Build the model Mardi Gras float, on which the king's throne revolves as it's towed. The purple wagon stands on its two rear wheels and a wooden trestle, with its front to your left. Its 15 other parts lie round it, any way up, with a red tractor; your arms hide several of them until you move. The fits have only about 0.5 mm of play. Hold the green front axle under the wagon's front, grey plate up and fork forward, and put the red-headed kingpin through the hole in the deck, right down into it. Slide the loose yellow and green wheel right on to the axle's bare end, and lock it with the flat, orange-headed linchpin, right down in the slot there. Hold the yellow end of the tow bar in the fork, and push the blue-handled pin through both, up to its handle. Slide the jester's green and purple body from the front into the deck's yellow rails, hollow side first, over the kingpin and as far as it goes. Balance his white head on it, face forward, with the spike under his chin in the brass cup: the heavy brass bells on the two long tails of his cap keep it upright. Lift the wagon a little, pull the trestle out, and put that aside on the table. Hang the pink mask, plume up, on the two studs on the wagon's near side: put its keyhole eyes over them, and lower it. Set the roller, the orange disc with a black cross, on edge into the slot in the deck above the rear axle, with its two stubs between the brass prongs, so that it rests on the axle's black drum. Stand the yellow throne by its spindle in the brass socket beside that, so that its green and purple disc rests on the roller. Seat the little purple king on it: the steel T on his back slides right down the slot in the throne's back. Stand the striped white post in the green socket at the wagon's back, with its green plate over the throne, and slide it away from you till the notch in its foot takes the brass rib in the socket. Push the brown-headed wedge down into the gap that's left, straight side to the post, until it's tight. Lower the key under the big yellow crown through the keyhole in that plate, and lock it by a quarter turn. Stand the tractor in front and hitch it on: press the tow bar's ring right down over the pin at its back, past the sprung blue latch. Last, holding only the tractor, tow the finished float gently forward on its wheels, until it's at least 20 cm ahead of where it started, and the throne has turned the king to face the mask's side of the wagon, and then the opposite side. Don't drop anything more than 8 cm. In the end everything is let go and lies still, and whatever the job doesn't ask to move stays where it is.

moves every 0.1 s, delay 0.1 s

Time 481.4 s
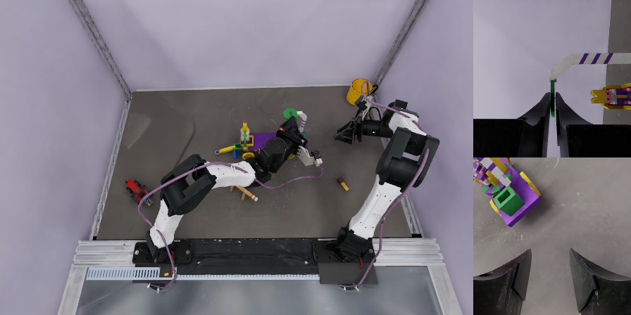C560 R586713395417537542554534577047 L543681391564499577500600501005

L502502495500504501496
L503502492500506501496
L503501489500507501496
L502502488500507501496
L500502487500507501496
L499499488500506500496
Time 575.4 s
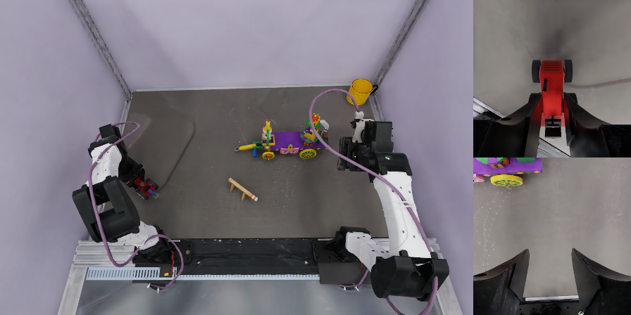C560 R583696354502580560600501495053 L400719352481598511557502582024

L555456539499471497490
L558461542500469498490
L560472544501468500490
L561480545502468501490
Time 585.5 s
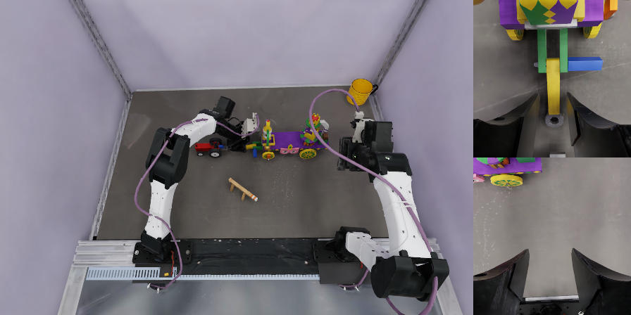C560 R583696354502580560600501495053 L501732395572569500499501400032

L499502501
hold
hold
hold
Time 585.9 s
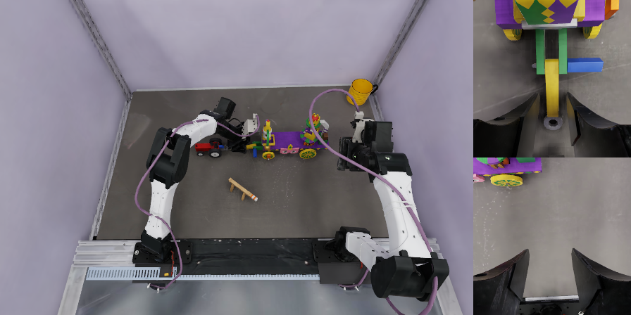C560 R583696354502580560600501495053 L501733395572569500499501400032

L499499502500500499500
L500498503500500496500
L499498502500500496500
L498499501500500496500
L499498499499500496500
L499496500499500496500
L500494501499500496500
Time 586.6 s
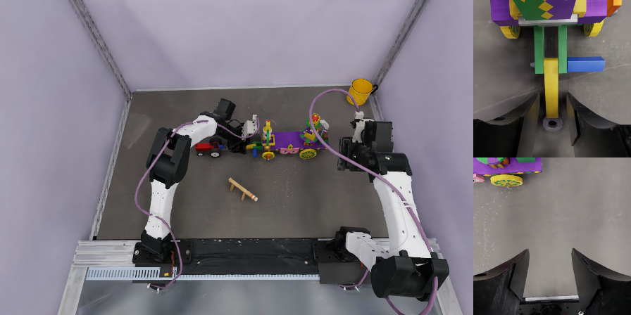C560 R583696354502580560600501495053 L501734395572569500499501400032

L500494501499500496500
L499494501499500496500
L499494500499500496500
L499495500499500497500
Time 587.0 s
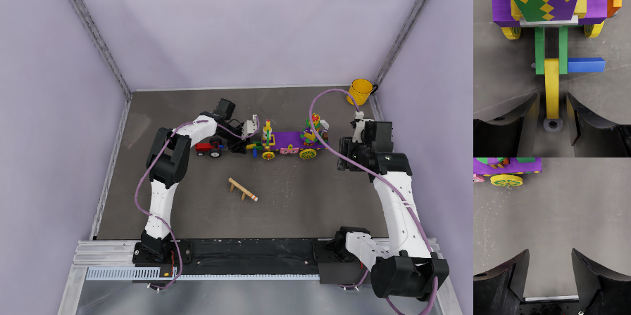C560 R583696354502580560600501495053 L501734395573568500499501400032

L500495500
L501495500
L502495500
L501496501
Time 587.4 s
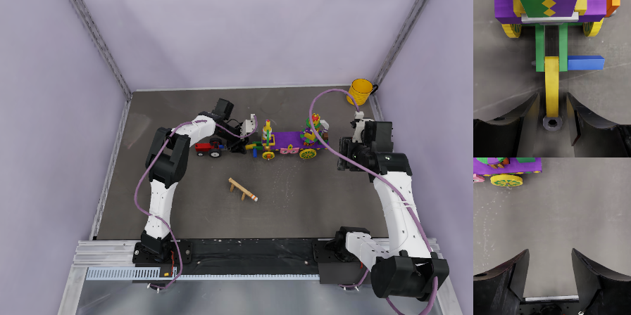C560 R583696354502580560600501495053 L501734395574567499500500400032

L501496501
L501496501
L501496501
L500496501
L500496501
L500496501
L500496501
L500497501
L500497501
L500497501
L500497501
L500498501
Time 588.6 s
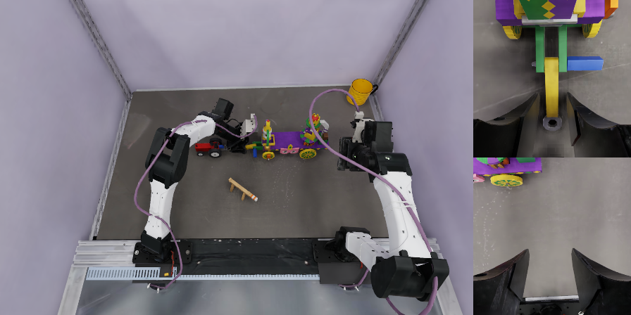C560 R583696354502580560600501495053 L501733395575567499499500400032

hold
hold
hold
L501500500501500500495
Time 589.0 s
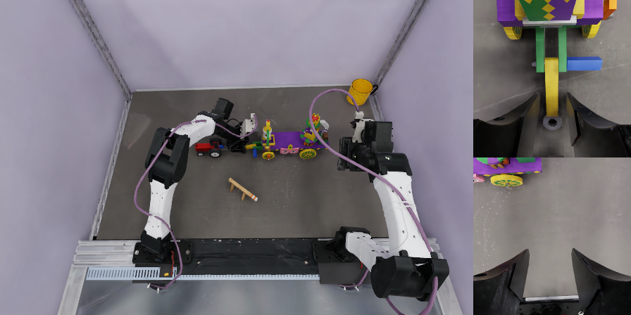C560 R583696354502580560600501495053 L501733395575567499499500400032

L503501499501501500495
L502501499500501500495
L501501500500500500495
L501501500500500500495
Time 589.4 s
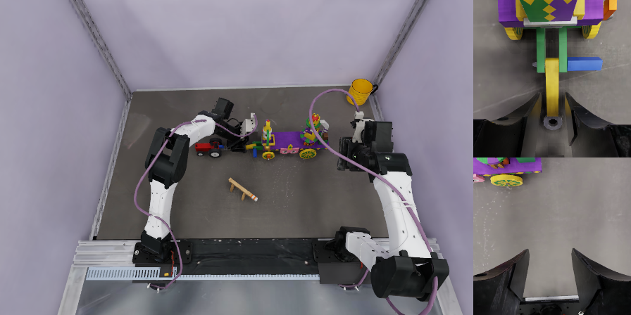C560 R583696354502580560600501495053 L501733395575567500499500400028

L501501500500500500495
L501501500500500500495
L500501500500500500495
L501501500500500500495
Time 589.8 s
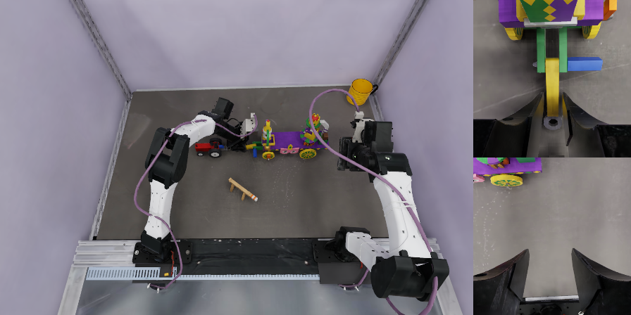C560 R583696354502580560600501495053 L501733395575567500499500400021

L500501500500500500495
L501501500500500500495
L501501500500500500495
L500501500500500500495
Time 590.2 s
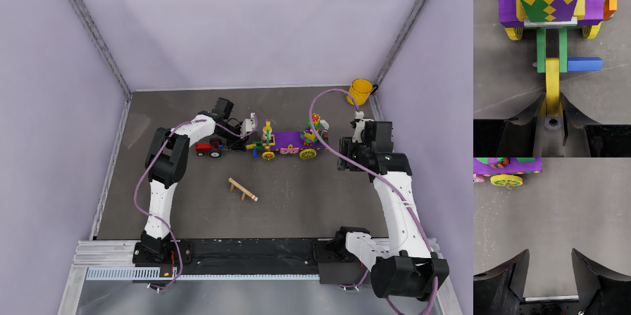C560 R583696354502580560600501495053 L501733395575567500499500400015

L501501500500500500495
L500501500500500500495
L500498499500500500495
L500495498499500501508
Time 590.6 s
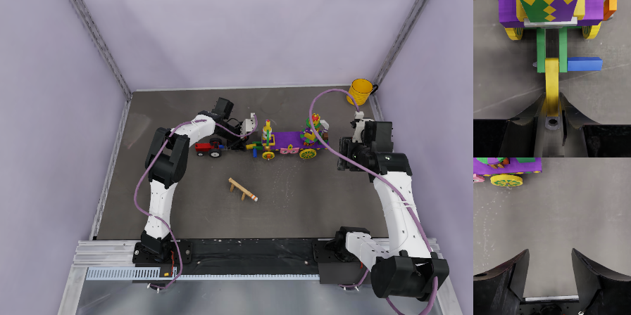C560 R583696354502580560600501495053 L501733395575567500499500400014

L500491498
L500487498
L501484498
L503481499
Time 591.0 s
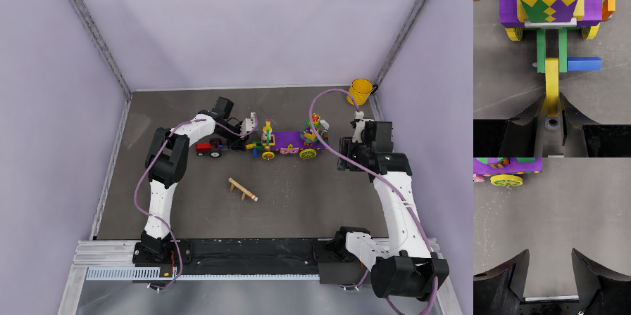C560 R583696354502580560600501495053 L501732395574567499500499400014

L505478499
L506476500
L507477500502501499500
L507478501503501498500
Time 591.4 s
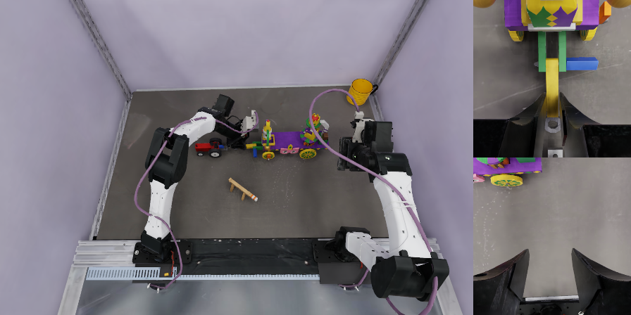C560 R583696354502580560600501495053 L501730395573568498500498400014

L507481501503501497500
L507482501503501497500
L507483501503501497500
L507483501503501497500
L507483501503501497500
L507483501503501497500
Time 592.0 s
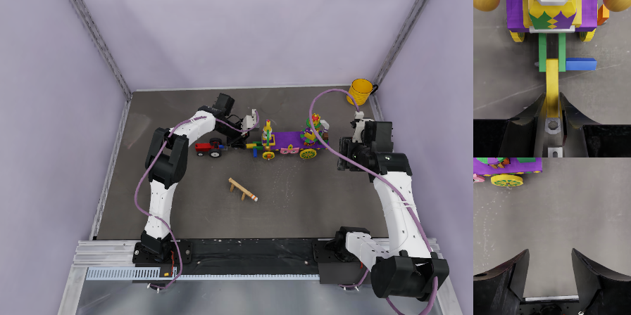C560 R583696354502580560600501495053 L501728395573568498500497400014

L507484501503501497500
L506487501503501498500
L503495500
L500502500
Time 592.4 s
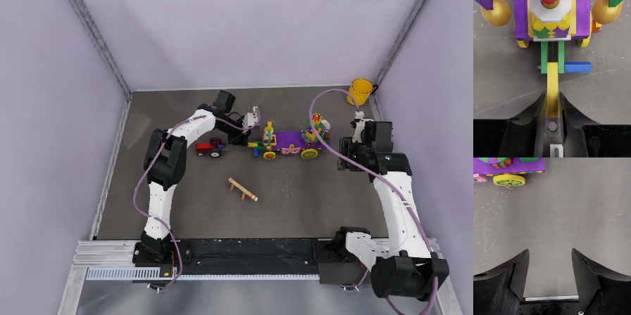C560 R583696354502580560600501495053 L503723395574567500499501400014

L498506500
L499506500
L499505500
L499505500
L499505500
L498505500
L498505500
L498505500
L499505500
L499505499
L499505499
L499505499
L500505499
L500505499
L500505499
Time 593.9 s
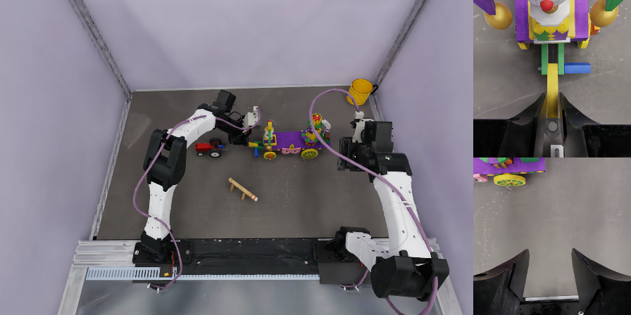C560 R583696354502580560600501495053 L503723395575567500499502400014

L499505499
L499504499
L499504499
L499504499
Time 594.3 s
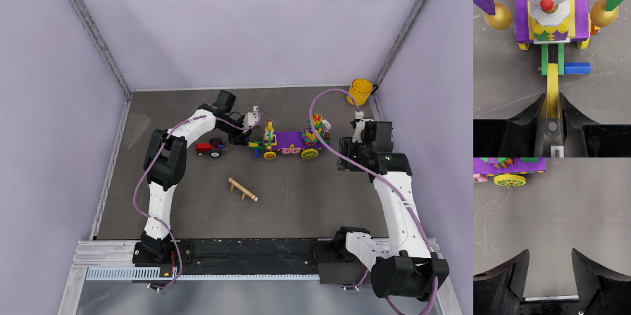C560 R583696354502580560600501495053 L504723395575566500499502400014

L499504499
L498504499
L498503499
L497503499
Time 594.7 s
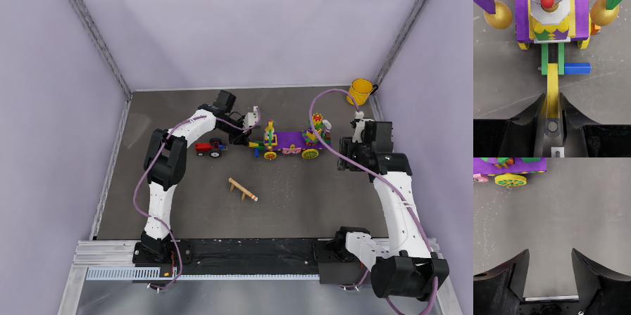C560 R583696354502580560600501495053 L504723396575566500498502400014

L498503499
L498503499
L498502499
L497502499
L497502499
L498502499
L498502498
L498502499
L495503498499497504500
L492503496499495506500
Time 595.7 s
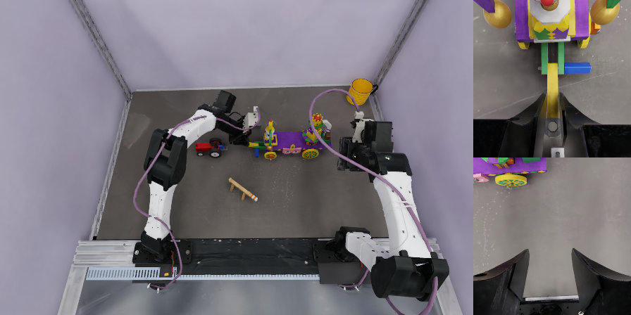C560 R583696354502580560600501495053 L504723396575566500498502400014

L488502496499496506500
L486499498499496505500
L488492500501498502500
L490490500
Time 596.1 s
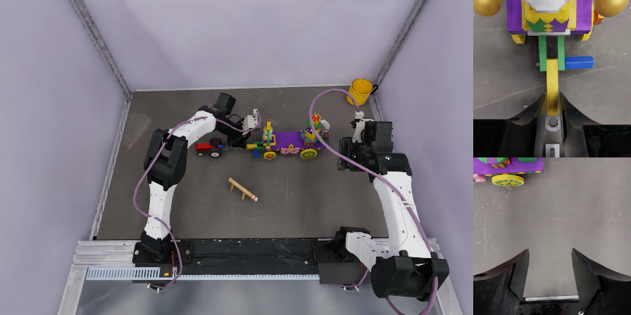C560 R583696354502580560600501495053 L501727394572570500501499400014

L489489500
L488487500
L488485500
L488483500503500499500
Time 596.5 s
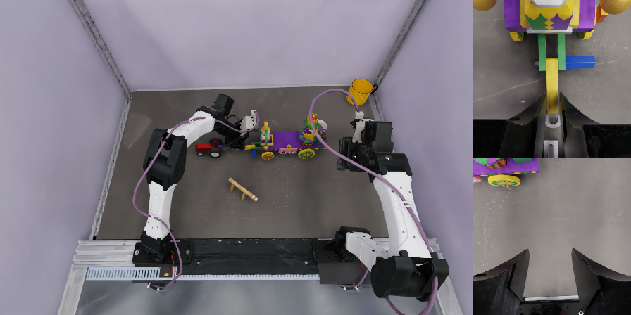C560 R583696354502580560600501495053 L499728394571571500502498400014

L489482501504501499500
L489481501504501498500
L490481502504501498500
L492480502505500498500
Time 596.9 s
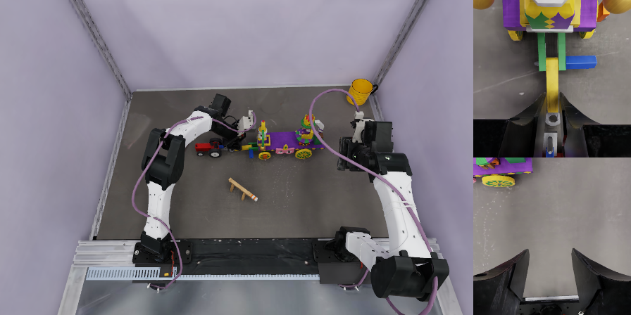C560 R583696354502580560600501495053 L496729394570572499503496400014

L495479502505500497500
L498478503505501497500
L500478504506501497500
L501478504506501497500
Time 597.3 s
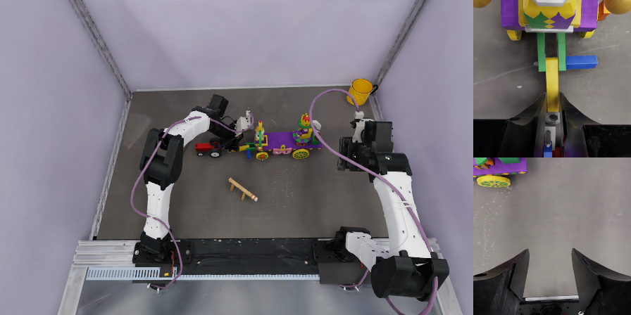C560 R583696354502580560600501495053 L494729393569572499504495400014

L502478504506501497500
L502479504506501497500
L502481504505501497500
L503484504504501497500
